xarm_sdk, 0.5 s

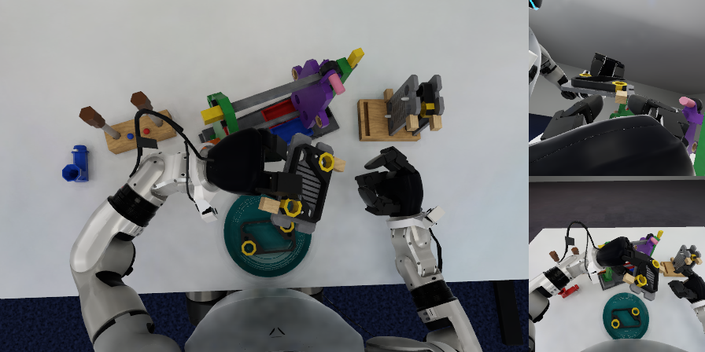R 256 -159 164, 13 85 51, 95 -25 18, 30, tips -13 62 125, -13 100 122, -48 41 56. L 226 -30 216, -23 -75 -62, -16 -60 78, 22, tips 8 61 123, 9 90 129, 47 35 55. Camera 155 15 692, 20 -1 -98, -3 -100 1
right.set_servo_cartesian([255.9, -159.5, 163.6, 19.6, -57.4, -121.4])
right.set_gripper_position(267)
right.move_thumb(-12.7, 61.6, 125.3)
right.move_index(-13.2, 99.8, 122.3)
right.move_middle(-48.2, 40.9, 55.8)
left.set_servo_cartesian([226.2, -29.8, 215.9, 128.4, 0.9, -16.5])
left.set_gripper_position(195)
left.move_thumb(7.9, 61.3, 123.2)
left.move_index(8.9, 90.3, 129.3)
left.move_middle(47.0, 35.1, 55.0)

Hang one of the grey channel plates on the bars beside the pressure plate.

right.set_servo_cartesian([267.4, -144.9, 162.5, 15.8, -55.6, -114.1])
right.set_gripper_position(328)
right.move_thumb(-12.7, 61.7, 125.3)
right.move_index(-13.0, 99.1, 122.2)
left.set_servo_cartesian([221.5, -30.0, 220.3, 127.3, -0.2, -18.2])
left.set_gripper_position(29)
left.move_thumb(8.0, 61.2, 123.2)
left.move_index(9.0, 90.9, 129.5)
